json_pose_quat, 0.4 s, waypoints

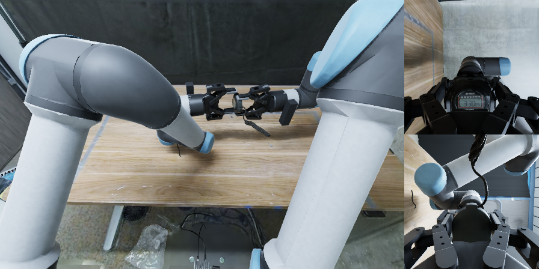R 550 -101 219, -17 99 0, 0 0 100, 55. L 575 -80 219, 17 -99 1, 0 1 100, 75. Camera 29 22 621, 69 1 -72, 1 -100 -1
{"right": {"position": [0.550, -0.101, 0.219], "rotation": [0.061, 0.060, -0.704, -0.705], "gripper": 0.055}, "left": {"position": [0.575, -0.080, 0.219], "rotation": [0.707, 0.702, 0.060, 0.062], "gripper": 0.075}}

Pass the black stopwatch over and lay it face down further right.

{"right": {"rotation": [0.062, 0.060, -0.704, -0.705], "gripper": 0.015}, "left": {"position": [0.563, -0.014, 0.219], "rotation": [0.707, 0.702, 0.059, 0.063], "gripper": 0.085}}
